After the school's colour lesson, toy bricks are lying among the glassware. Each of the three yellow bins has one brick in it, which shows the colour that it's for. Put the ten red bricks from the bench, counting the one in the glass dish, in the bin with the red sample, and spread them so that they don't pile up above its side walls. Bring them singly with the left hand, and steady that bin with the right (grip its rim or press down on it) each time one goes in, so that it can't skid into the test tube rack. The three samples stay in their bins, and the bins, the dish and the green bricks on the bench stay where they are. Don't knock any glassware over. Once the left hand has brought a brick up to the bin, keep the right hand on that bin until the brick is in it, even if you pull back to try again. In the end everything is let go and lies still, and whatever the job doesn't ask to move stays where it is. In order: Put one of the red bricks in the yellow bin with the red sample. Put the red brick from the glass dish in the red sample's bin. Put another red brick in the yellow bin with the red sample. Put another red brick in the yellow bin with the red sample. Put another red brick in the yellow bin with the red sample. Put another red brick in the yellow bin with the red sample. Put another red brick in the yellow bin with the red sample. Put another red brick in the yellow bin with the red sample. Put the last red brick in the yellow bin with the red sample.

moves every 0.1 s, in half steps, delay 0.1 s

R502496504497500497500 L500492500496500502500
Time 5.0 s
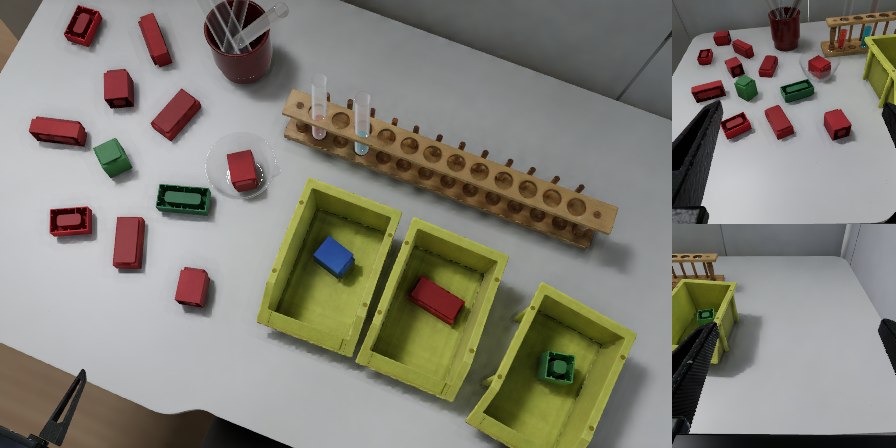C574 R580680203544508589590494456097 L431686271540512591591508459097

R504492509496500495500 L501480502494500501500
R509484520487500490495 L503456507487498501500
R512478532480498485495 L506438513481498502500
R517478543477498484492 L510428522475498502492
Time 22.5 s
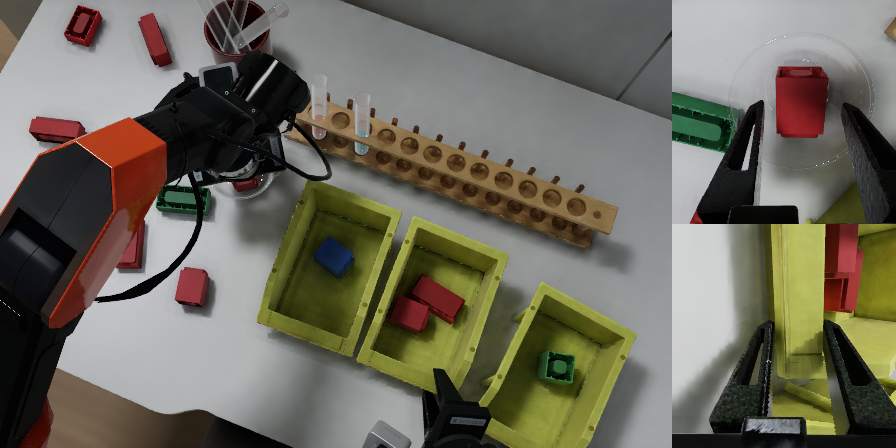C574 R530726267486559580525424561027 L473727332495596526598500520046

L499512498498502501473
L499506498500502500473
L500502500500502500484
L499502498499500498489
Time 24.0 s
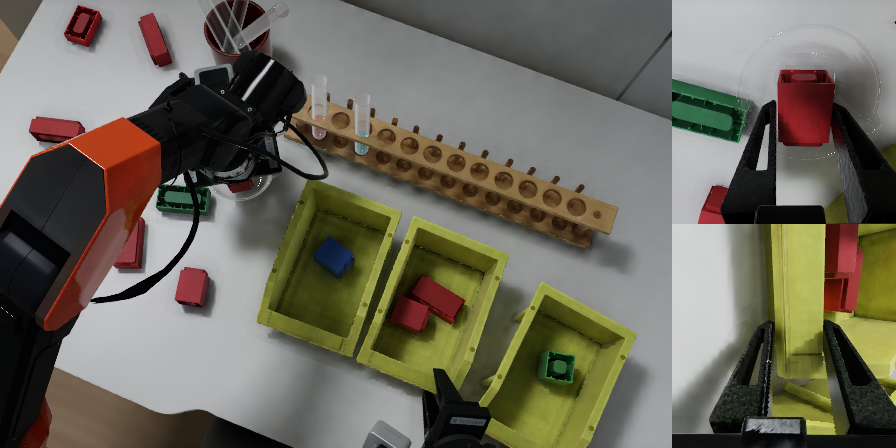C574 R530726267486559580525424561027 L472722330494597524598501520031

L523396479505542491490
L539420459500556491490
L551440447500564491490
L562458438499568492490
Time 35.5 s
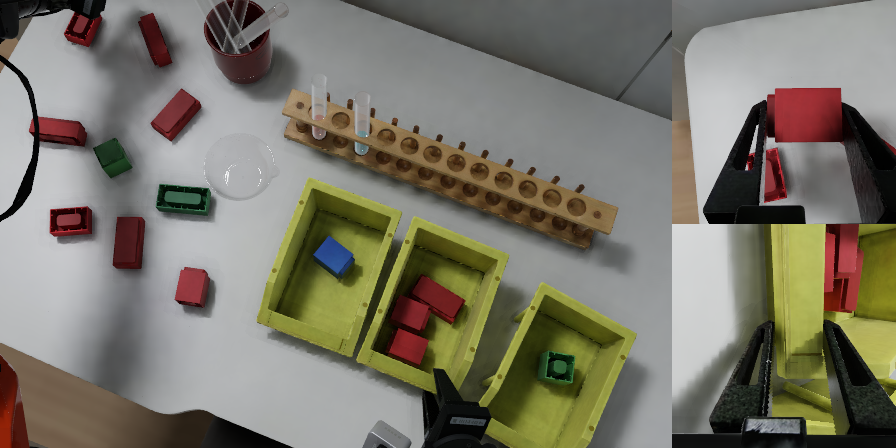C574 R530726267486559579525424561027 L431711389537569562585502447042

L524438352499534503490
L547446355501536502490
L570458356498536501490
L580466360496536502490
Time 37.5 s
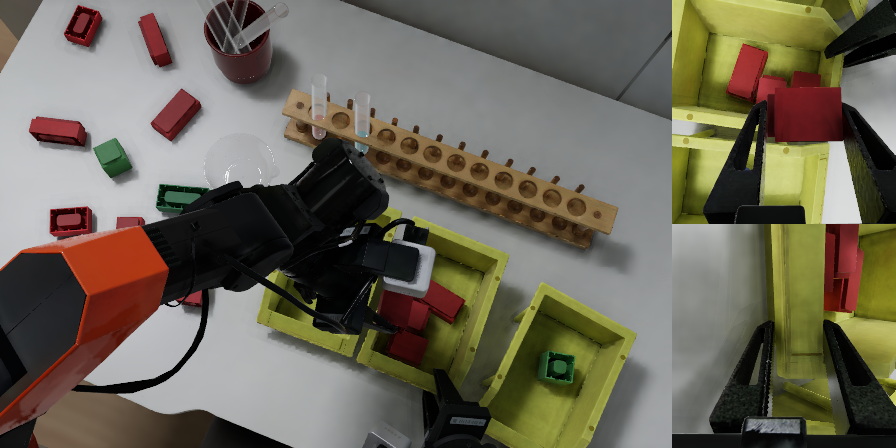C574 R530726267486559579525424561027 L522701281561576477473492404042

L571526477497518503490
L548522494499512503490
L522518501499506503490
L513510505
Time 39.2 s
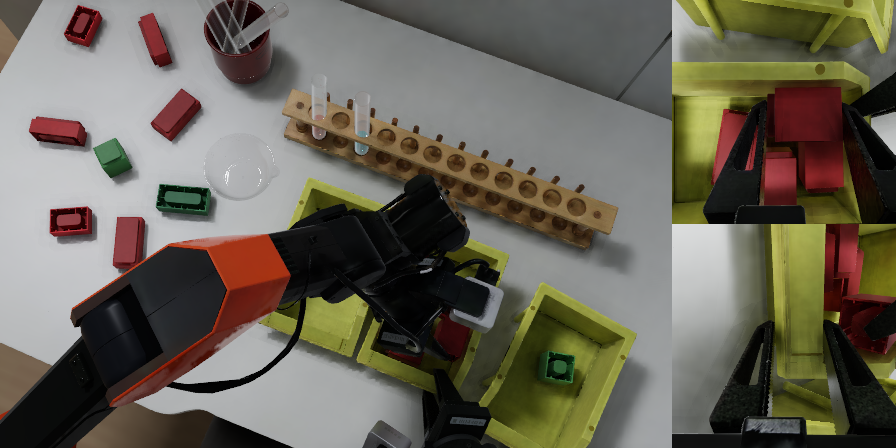C574 R530726267486559579525424561027 L536719277556576468462490408042

L498532501
L497530499
L498524501
L498518501
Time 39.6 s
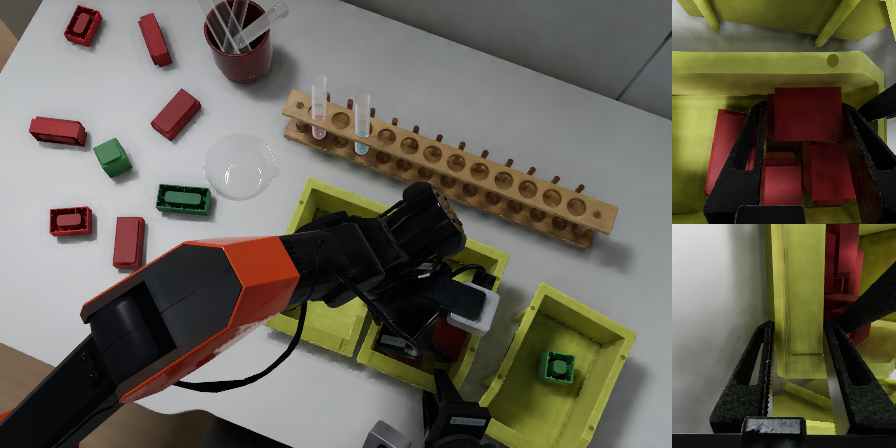C574 R530726267486559579525424561027 L536724277556576468462490408042

L496518502
L495516502
L496510500498498501514
L498502495500498500507
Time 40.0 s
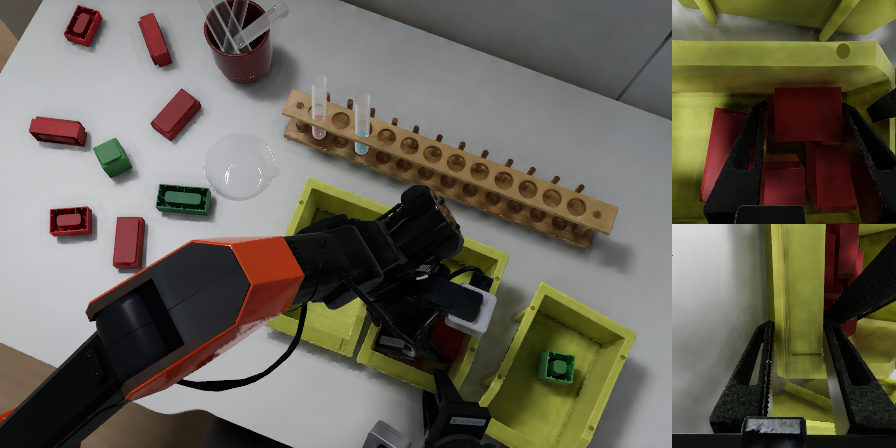C574 R530726267486559579525424561027 L536727278556576468462490408043

L498498496
hold
hold
hold
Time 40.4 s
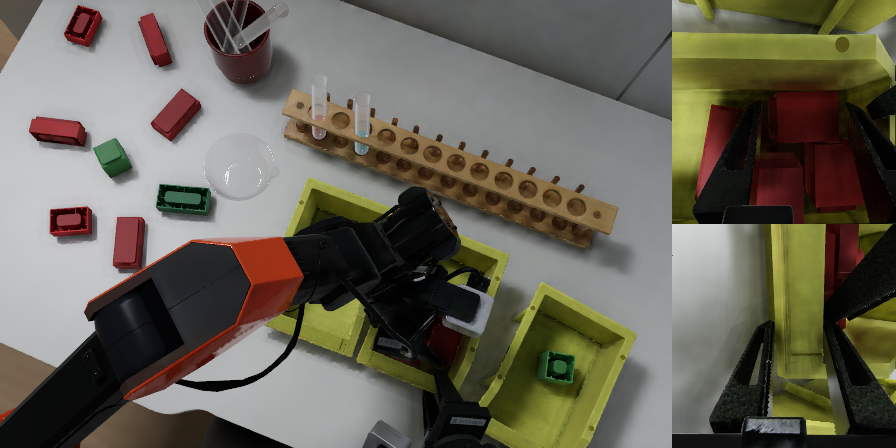C574 R530726267486559579525424561027 L535727277557576468462490408049

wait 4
L502482499
L503464501
L505426502503500497500
L505398502504500494500
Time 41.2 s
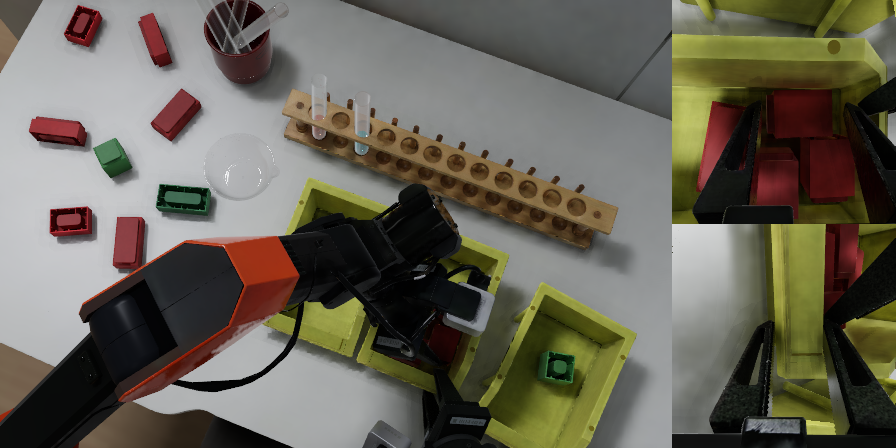C574 R530726267486559579525424561027 L535724277556577468463489408049

L490382507503492492500
L475382513504484494500
L428412525503464497500
L391442535500446500500
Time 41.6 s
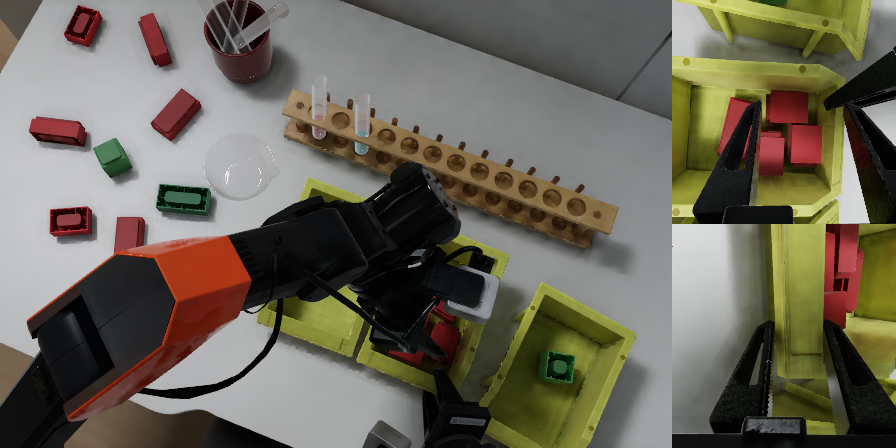C574 R530726267486559579525424561027 L532706279560576474471491405049

L356472540499436507500
L348480543499432507500
L346488542499430507508
L344494543499430507508
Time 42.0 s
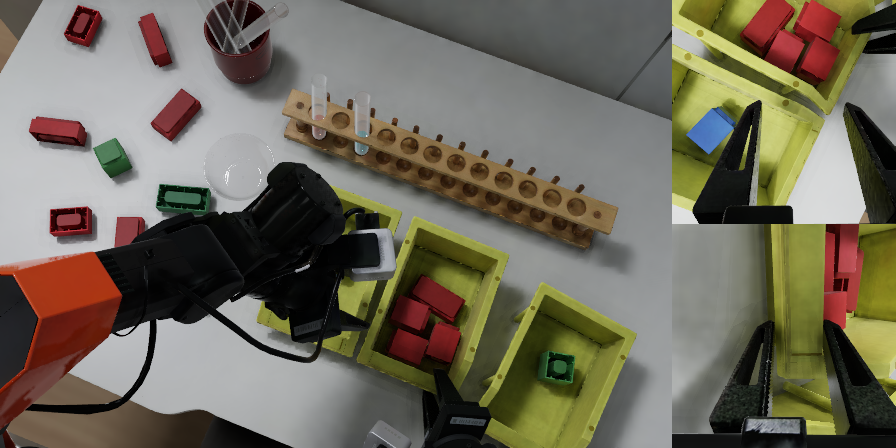C574 R530726267486559579525424561027 L506703286560580499515487402050

L344500543498430510519
L345504545498430510515
L347508544498430510508
L347512544497428512500
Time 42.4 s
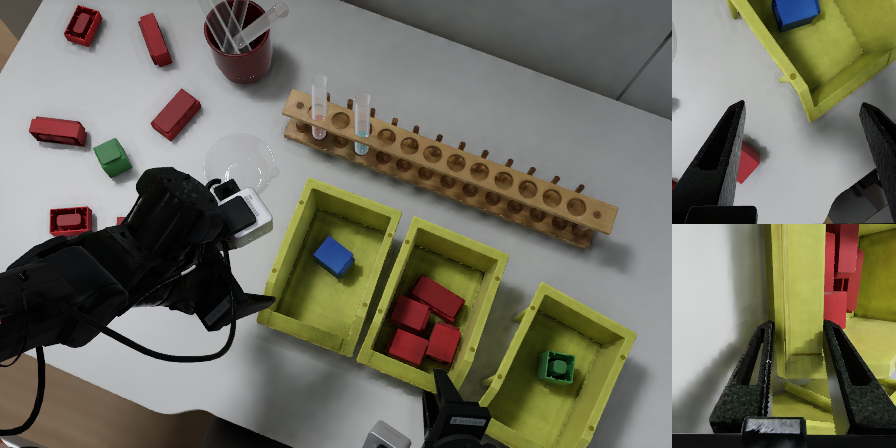C574 R530726267486559579525424561027 L477705295548585523560488421069

L346516546497428512500
L346520546497428512500
L347526544496428511500
L349530545496428511500
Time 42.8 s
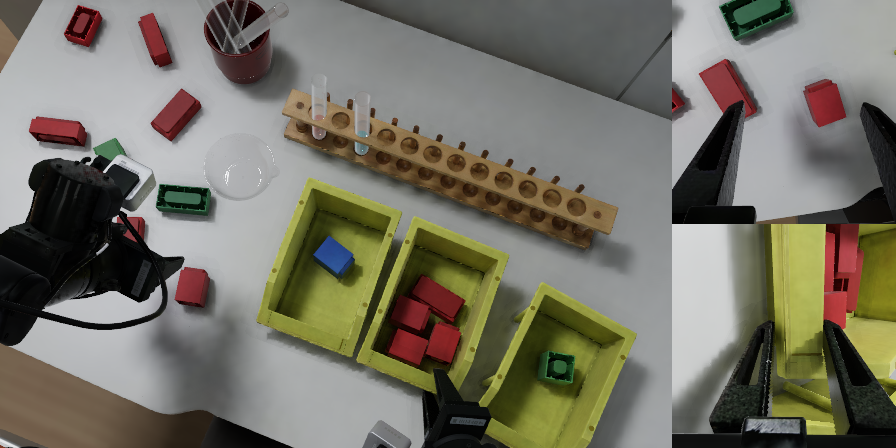C574 R530726267486559579525424561027 L449709303525589539590493458070

L369534540496436511500
L386538535495444509500
L421540524494460507500
L445542518493470505500
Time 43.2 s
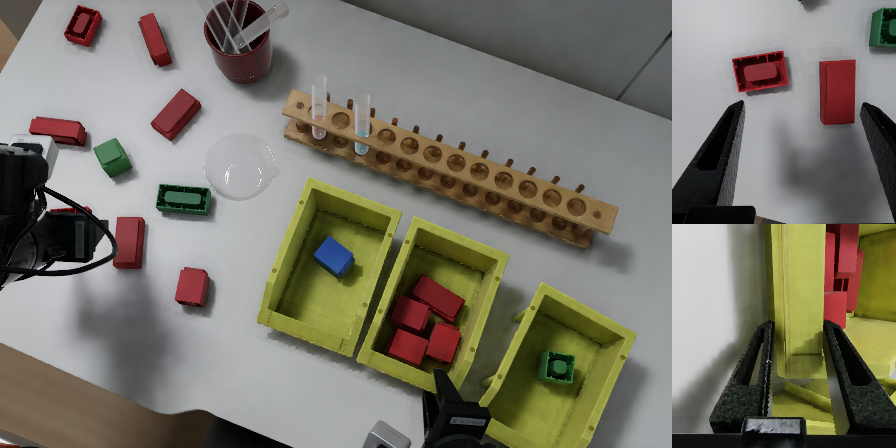C574 R530726267486559579525424561027 L426714311503590544600498497070

L475532509495482502500
L488524503496490502500
L497514499
L499506498
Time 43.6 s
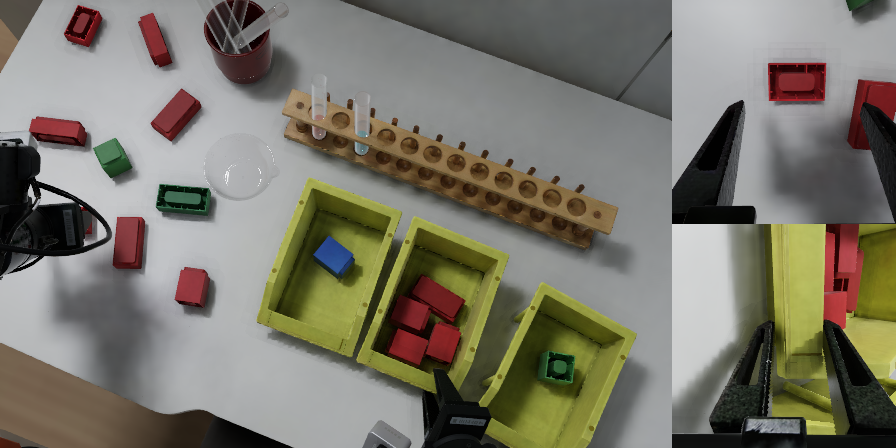C574 R530726267486559579525424561027 L420719313497590543600500508070

hold
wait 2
L500518504
L500536511
L500552509
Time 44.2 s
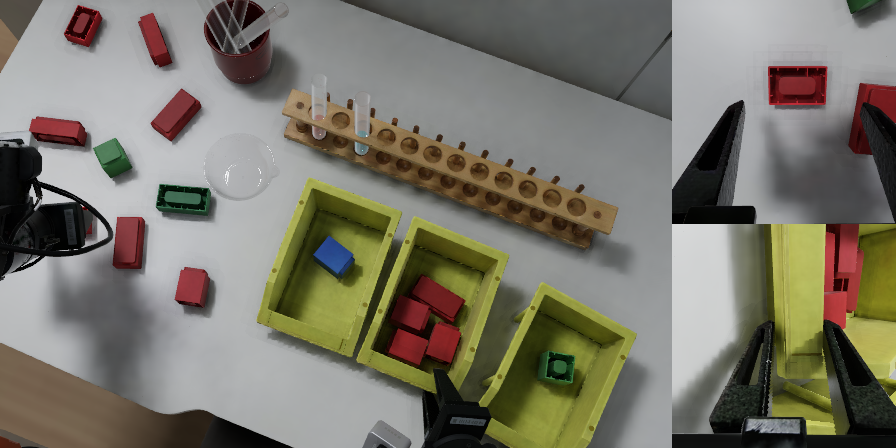C574 R530726267486559579525424561027 L420720314496590544600500508070

L499558507
L498552505
L497544503
L498534501
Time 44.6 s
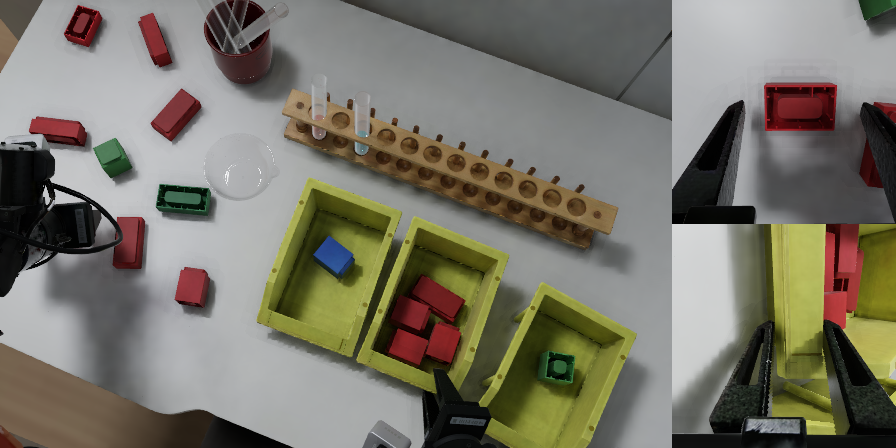C574 R530726267486559579525424561027 L420729317496590544600500509070

L500526500
L499514498498500501465
L499508498498500501465
L499502498498500501478
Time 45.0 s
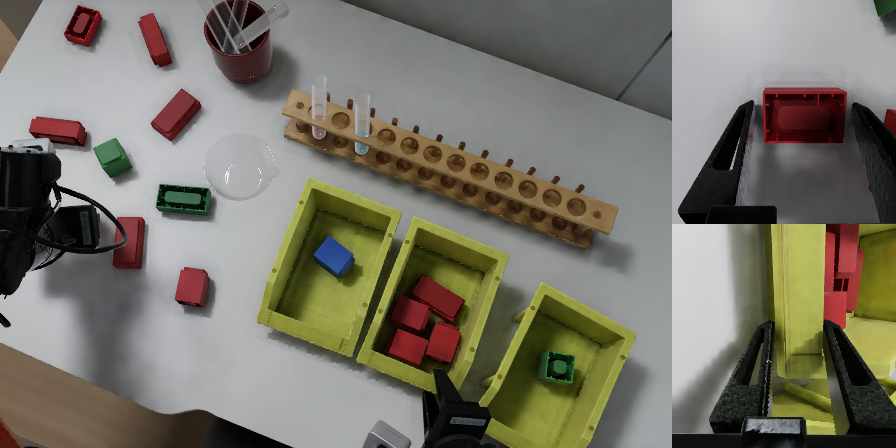C574 R530726267486559579525424561027 L420732317496590542600500509052

L500502500500500500490
L500502500500500500490
L500502500500500500490
hold
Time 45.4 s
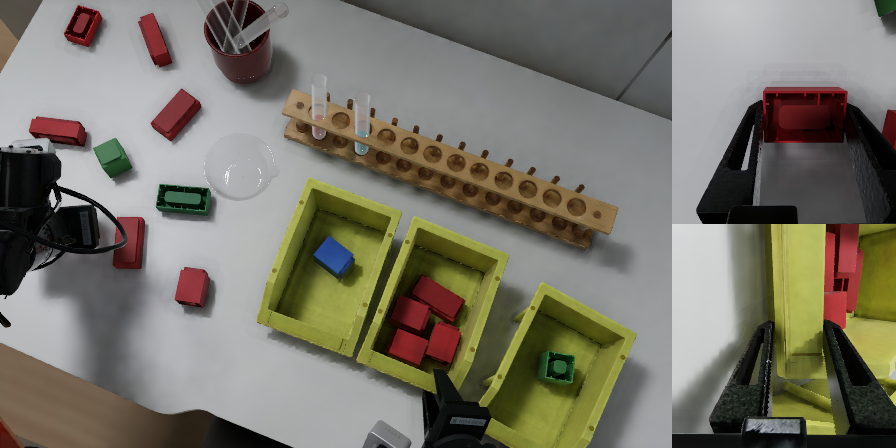C574 R530726267486559579525424561027 L420732317496590543600500509046

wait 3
L501480502502500499490
L502458504506500499490
L503426503508502499490
L507402506510502498490
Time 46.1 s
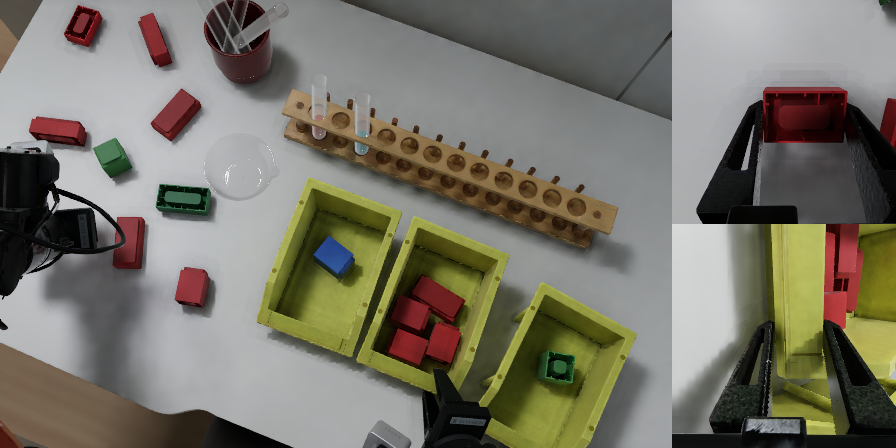C574 R530726267486559579525424561027 L420730315496591541600501509046

L553402496508508499490
L599412491507514497490
L639438487505522498490
L649456487505524498490
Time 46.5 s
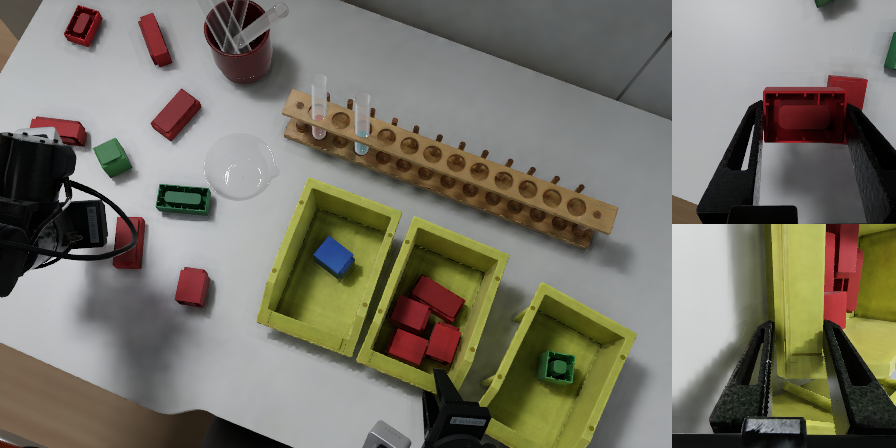C574 R530726267486559579525424561027 L430716313497591542600500507046

L657468483503526497490
L659474480503526497490
L660478482503526497490
L661484479503524497490
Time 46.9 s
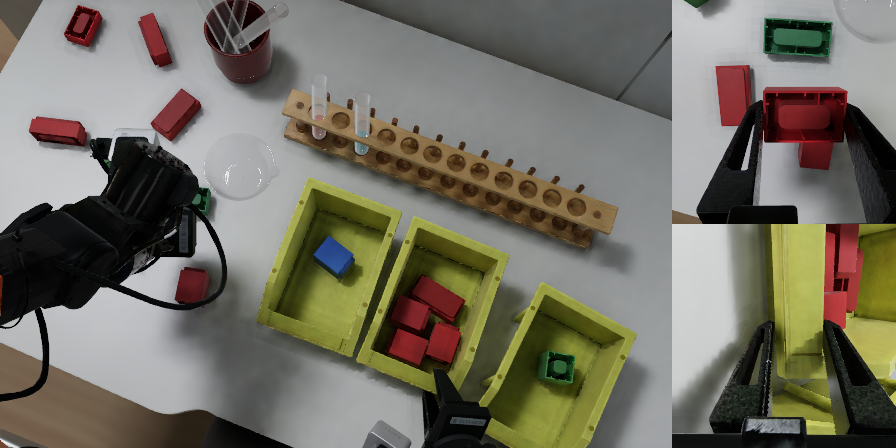C574 R530726267486559579525424561027 L457710310504590544600498495046

L659488480502522499490
L660492477502524499490
L660496477501522497490
L658500476501522497490
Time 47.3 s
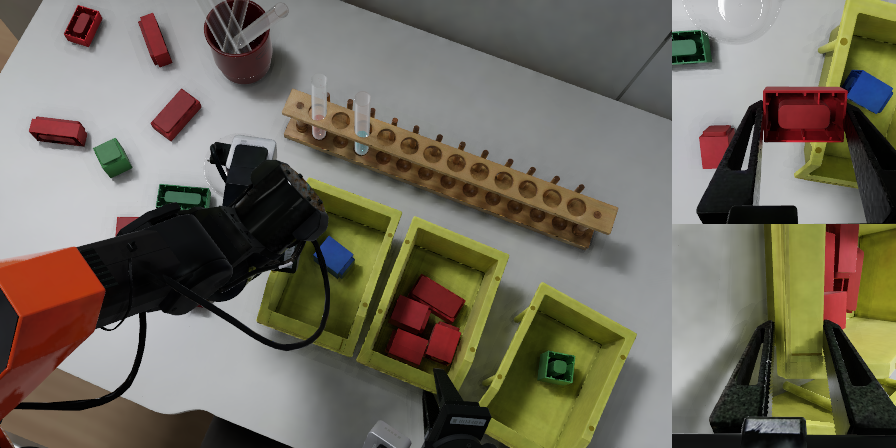C574 R530726267486559579525424561027 L486706307511589544598497482046

L656504477500520500490
L654506478500520500490
L641510482502518499490
L628514483502516499490
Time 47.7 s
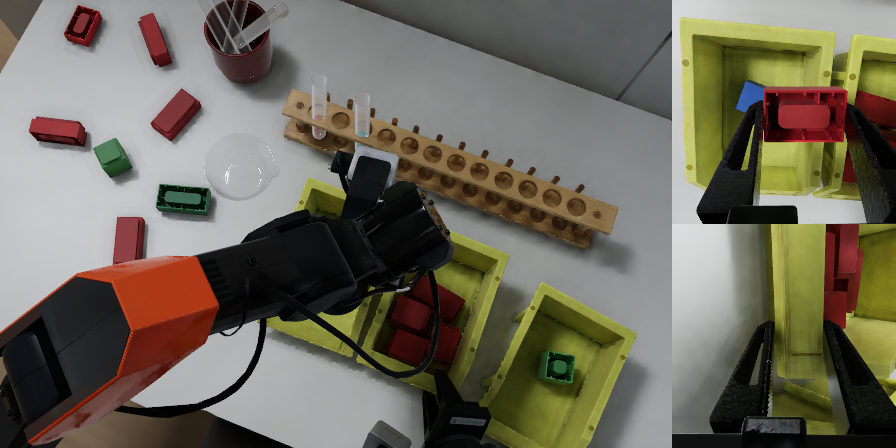C574 R530726267486559579525424561027 L514705303517588543595496470046

L598518485500512500490
L578518488500508500490
L551518491500506500490
L540512496
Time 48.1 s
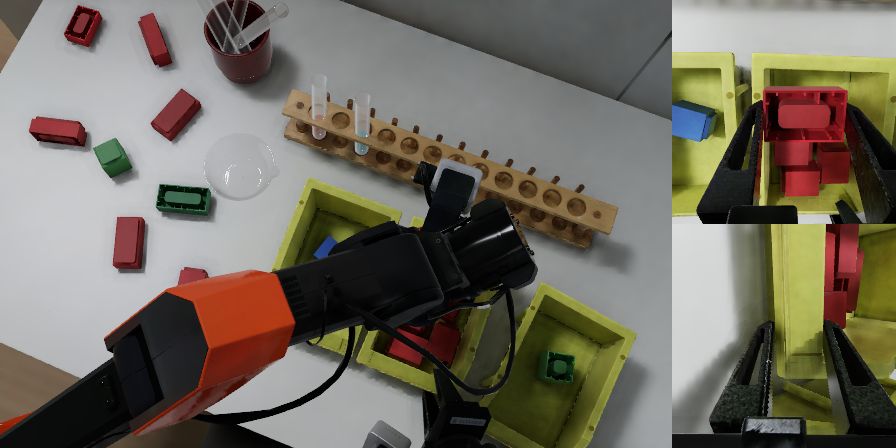C574 R530726267486559579525424561027 L531707301521588543593496464046

L521508497
L515502500500502500490
L506500499
L506498499
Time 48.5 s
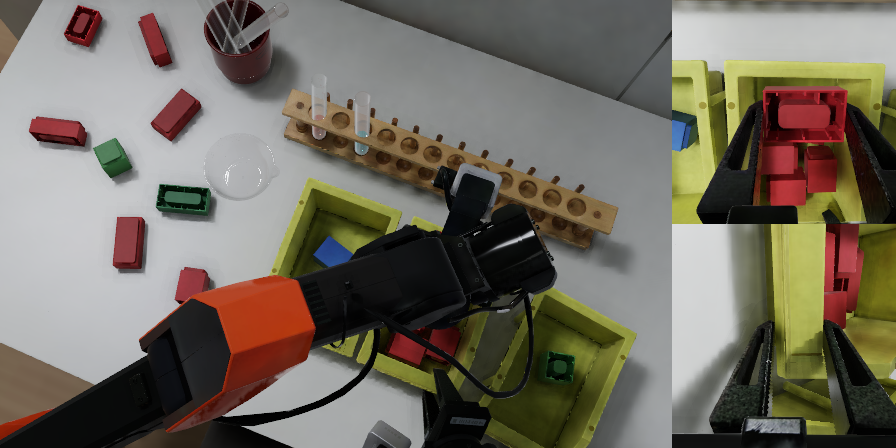C574 R530726267486559579525424561027 L535709301520588542593496463046

L504496498
L502494499
L502492499
L502492499
L502492499
L502494499
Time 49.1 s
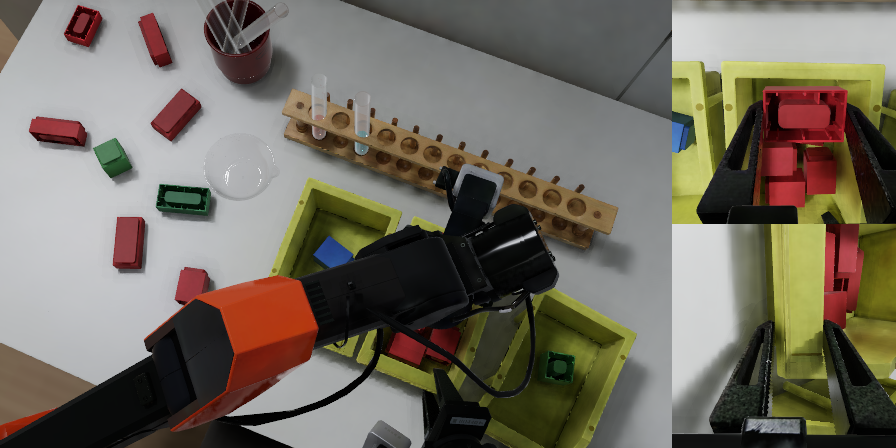C574 R530726267486559579525424561027 L535709301520588542593496463046

hold
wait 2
L502510499500502500490
L502522499
L497548499498502505490
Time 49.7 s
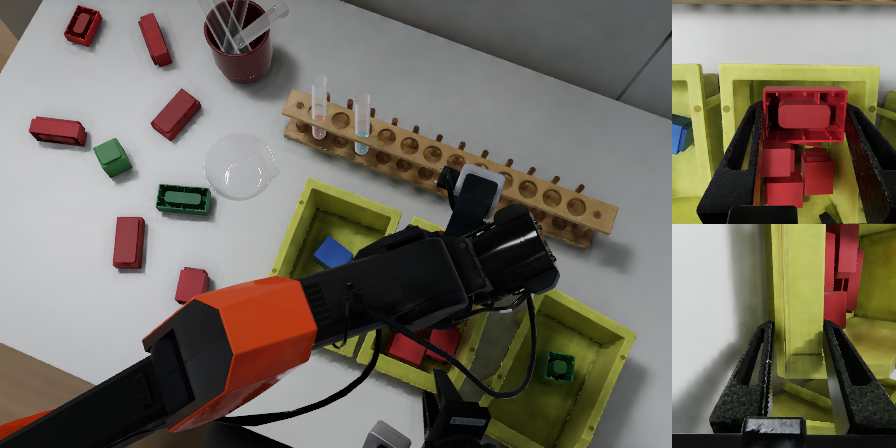C574 R530726267486559579525424561027 L536709301521588542592496462046

L496564500497502508490
L496566500494500507490
L494546501496500506490
L493538503
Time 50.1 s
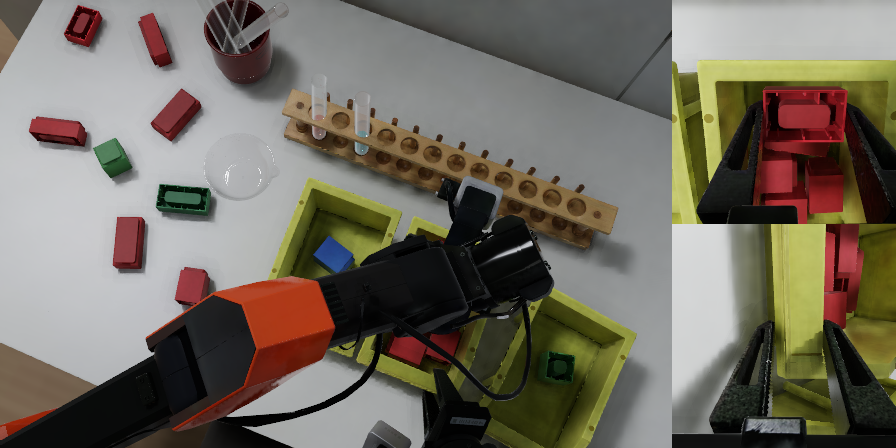C574 R530726267486559579525424561027 L536718300520589541592498461046

L494534507499500503490
L492534508498500505490
L494530507
L493530505
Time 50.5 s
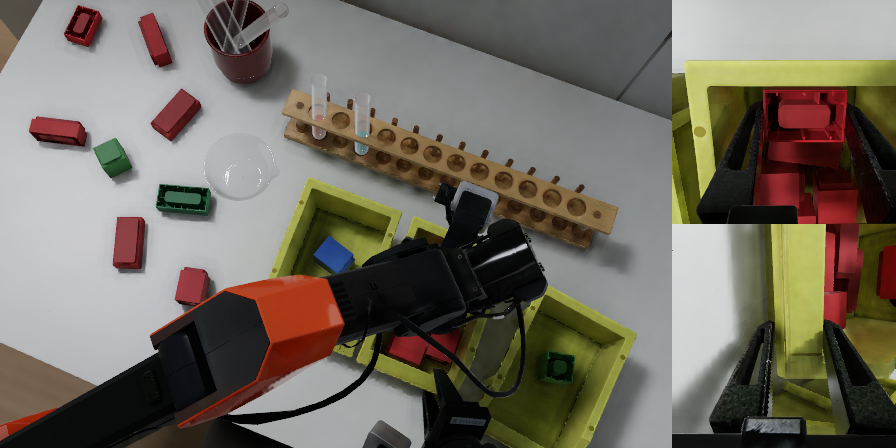C574 R530726267486559579525424561027 L535723301518590540592499461046

L495524504497498503490
L493522505
L496518506
L501516502
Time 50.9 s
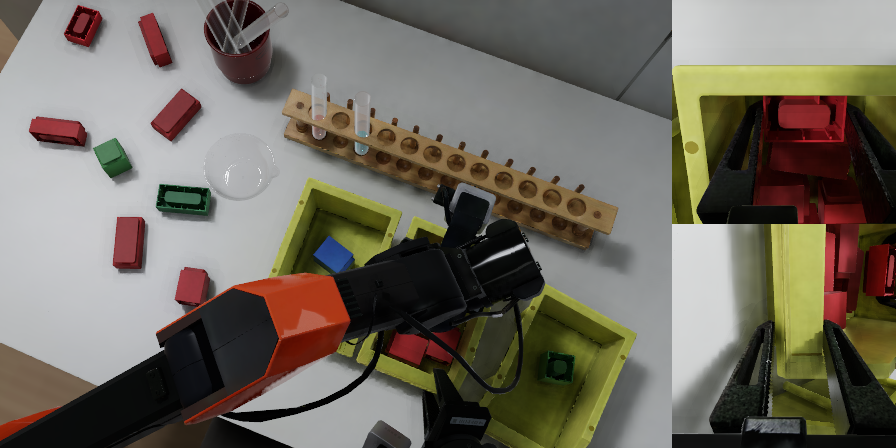C574 R530726267486559579525424561027 L535726301517590540592500461046

L506512499
L505510498498500501514
L502508499498500501507
L498506501
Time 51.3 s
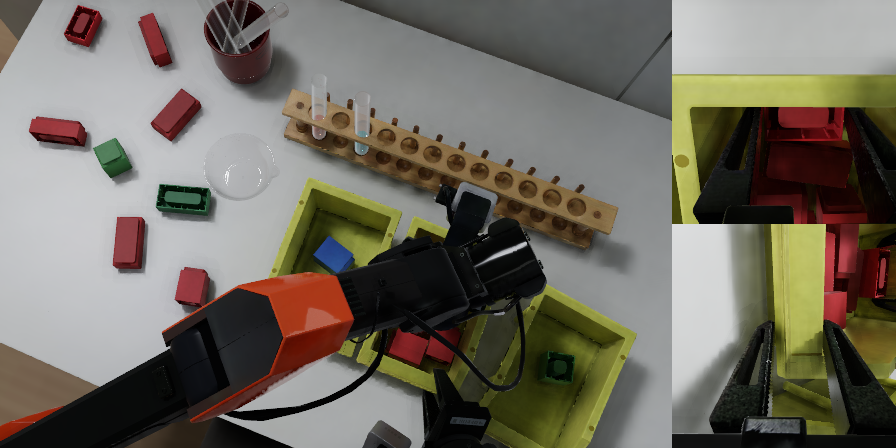C574 R530726267486559579525424561027 L536728302517590540592500461052

L498506501
L497506499
L497506499
L498504501
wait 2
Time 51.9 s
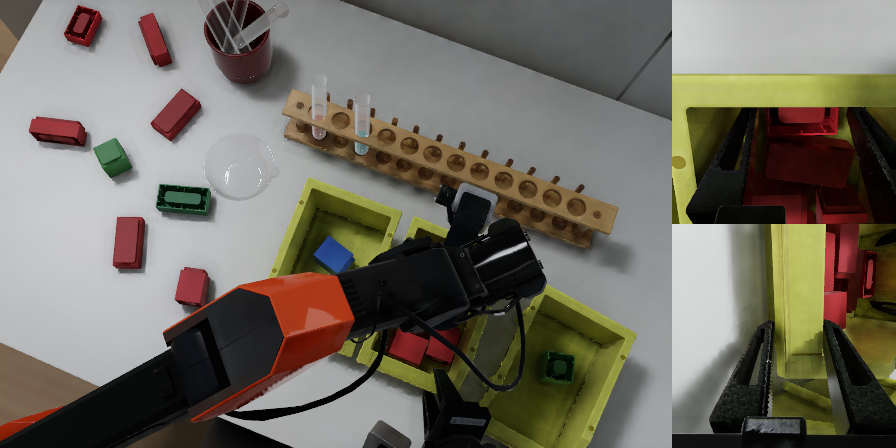C574 R530726267486559579525424561027 L536728302517591539592500461053

hold
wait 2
L502484499
L502468499
L504428500504500494500
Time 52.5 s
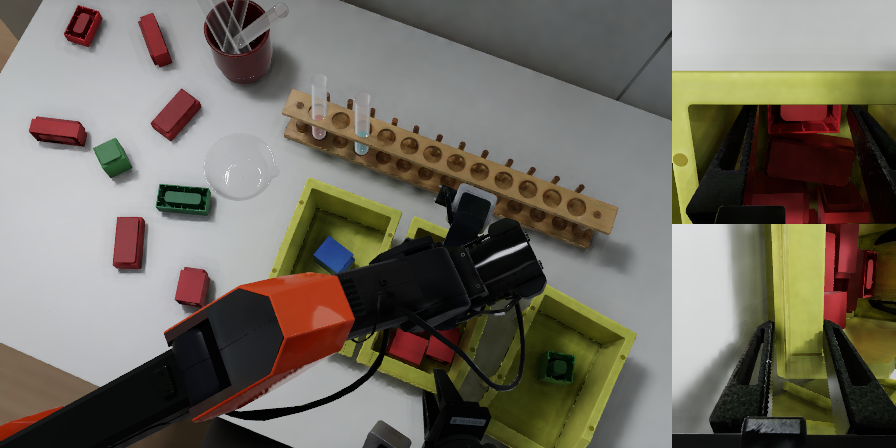C574 R530726267486559579525424561027 L535727301516591539592501461053

L504398500506500489500
L487374506506506489500
L471366513506512489500
L433396521503520497500
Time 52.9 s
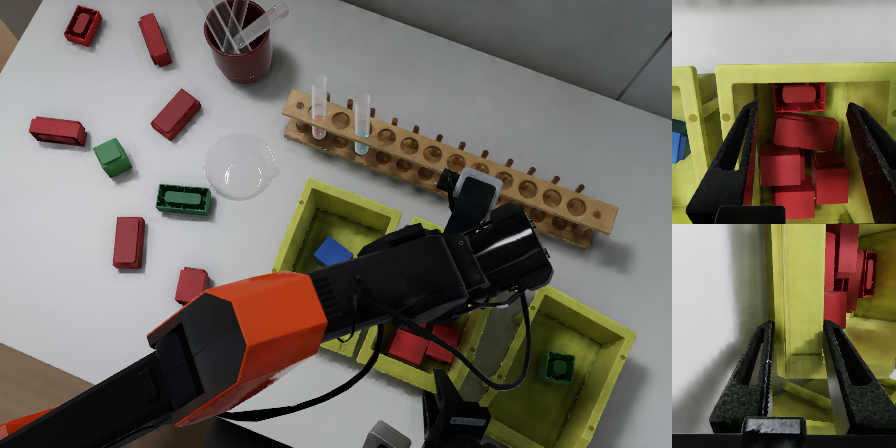C574 R530726267486559579525424561027 L534711301520590540591498458053

L402430530500524504500
L375460538498526510500
L368474539499526507500
L357486542499528507500
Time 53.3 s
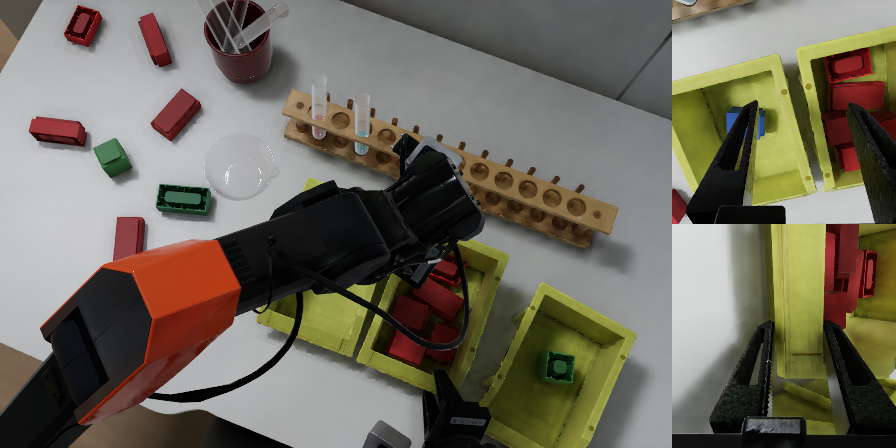C574 R530726267486559579525424561027 L517703306524591533580501440053

L350492542499530507500
L346500548499530507493
L346506548497530508493
L346512546495528509500
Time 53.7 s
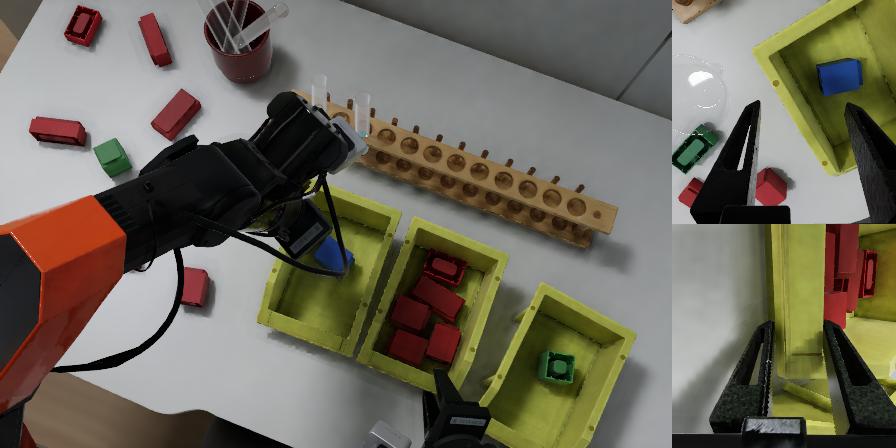C574 R530726267486559579525424561027 L491704312525594524560504420049

L346516546493528510500
L345516551495528509500
L348514552495528509500
L349516554495526509500
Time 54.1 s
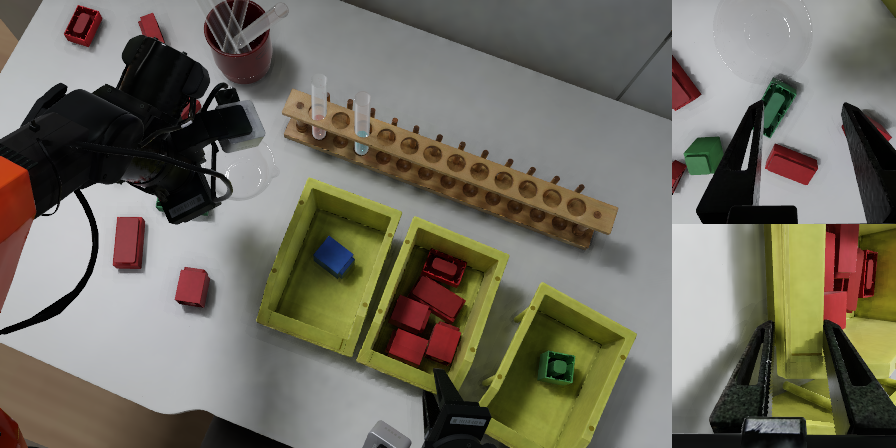C574 R530726267486559579525424561027 L464707321525596515536505407046

L351520555495526509500
L350524557494526507500
L352526557492528508500
L357532561492528508500
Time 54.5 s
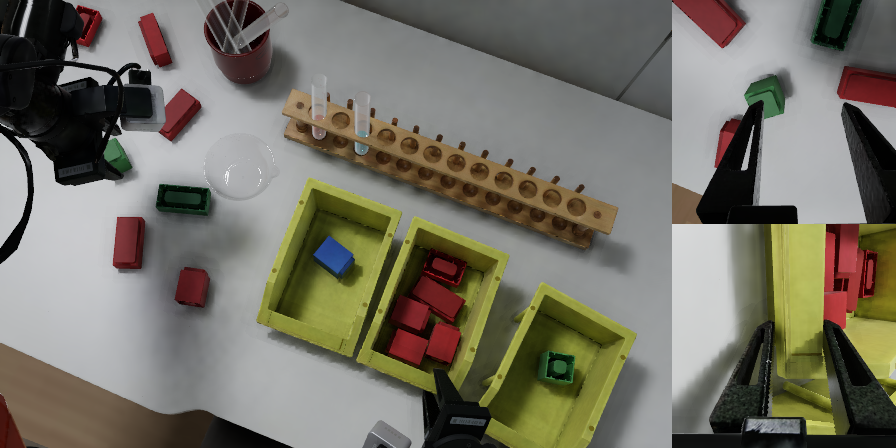C574 R530726267486559579525424561027 L437709330522597507511504401046

L364538564492528508500
L397542559492520508500
L426542550493512505500
L465534535495510502500
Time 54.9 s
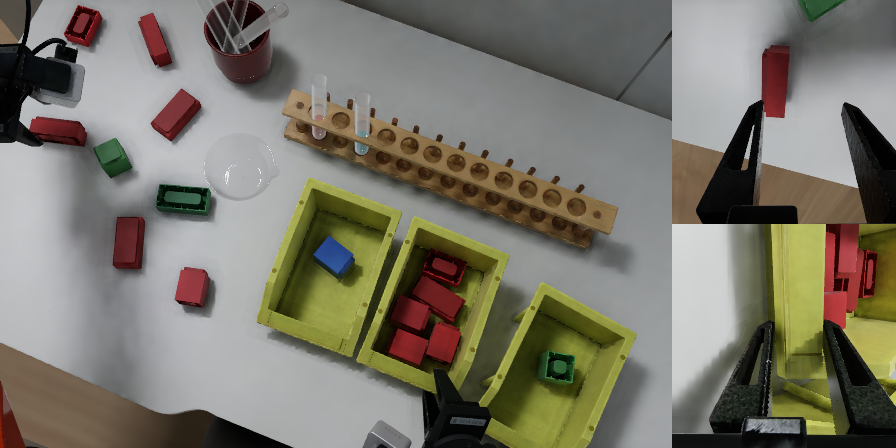C574 R530726267486559579525424561027 L415713341518598501493502400046

L487528525496508502500
L498518514496506502500
L501512508
L502506505
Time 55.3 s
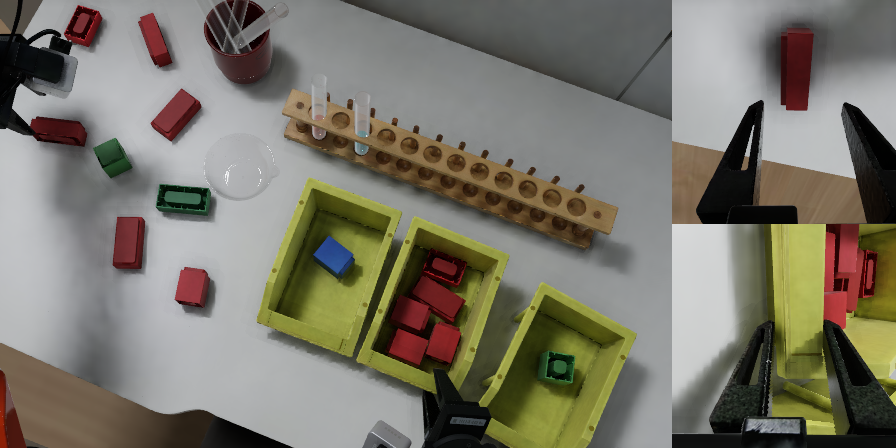C574 R530726267486559579525424561027 L412717346518598498489500401046

hold
hold
hold
hold
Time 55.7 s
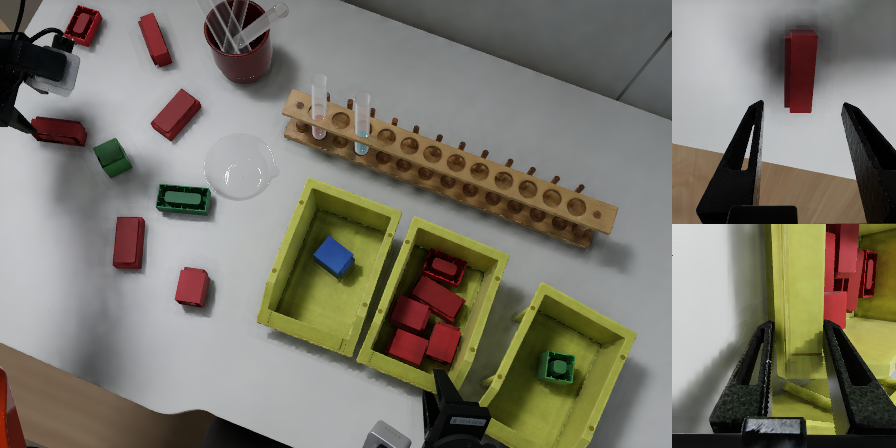C574 R530726267486559579525424561027 L412718346518598498488500401046

hold
L502518499
L506536499501502502500
L508548494
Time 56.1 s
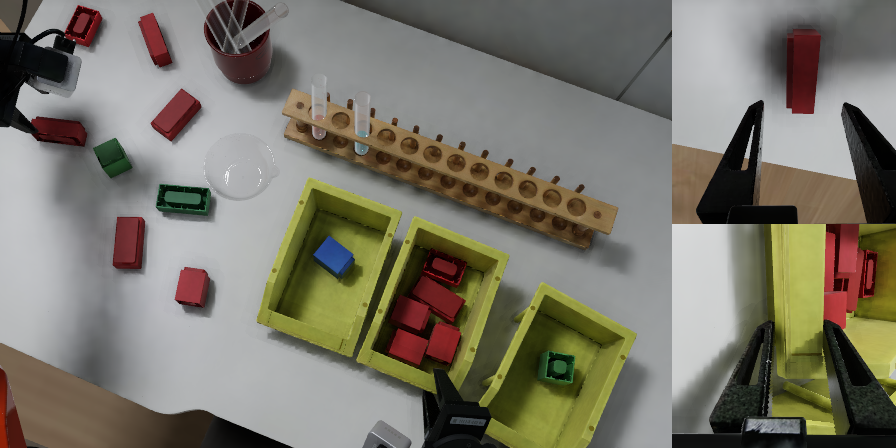C574 R530726267486559579525424561027 L412720347517599498488500401046

L508550494
L507542495
L505536496
L503526497
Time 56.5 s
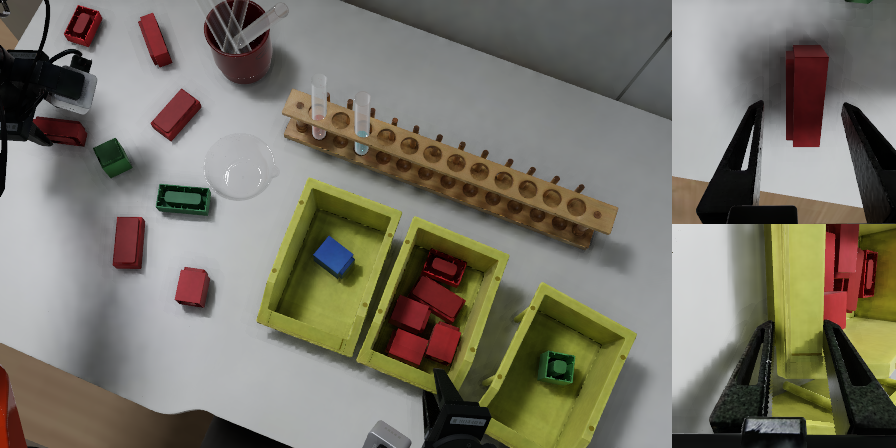C574 R530726267486559579525424561027 L414728346517599498486500401046

L501518497
L502510499499498498465
L502506499499498498465
L500502500500500500478
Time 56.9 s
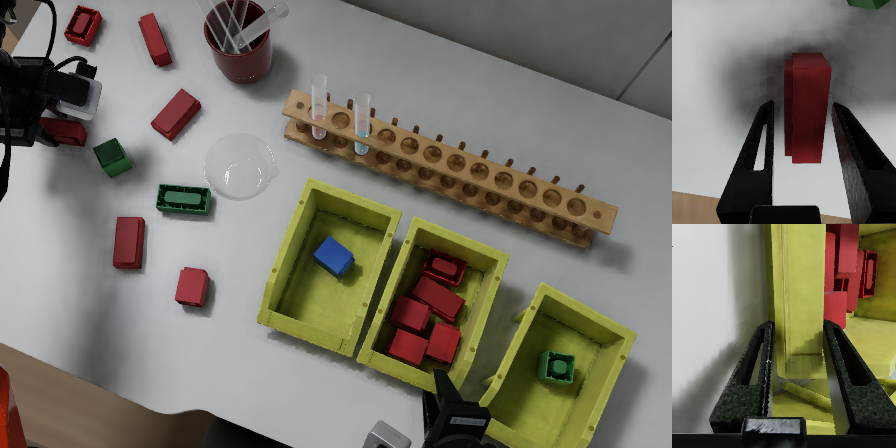C574 R530726267486559579525424561027 L414731346517599498486500401028

L500502500500500500490
L500502500500500500490
L500502500500498500490
hold
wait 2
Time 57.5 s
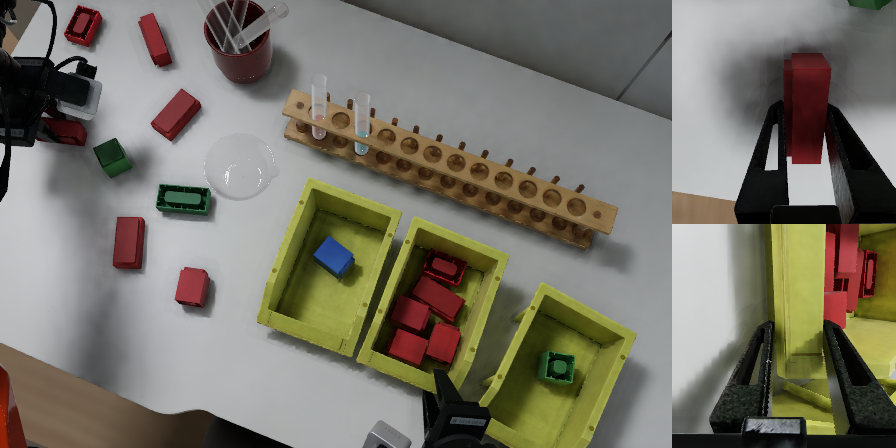C574 R530726267486559579525424561027 L414731346517599498487500401023

hold
L498482501
L497464503502500499490
L503418503506496499490
L508380503511494500490
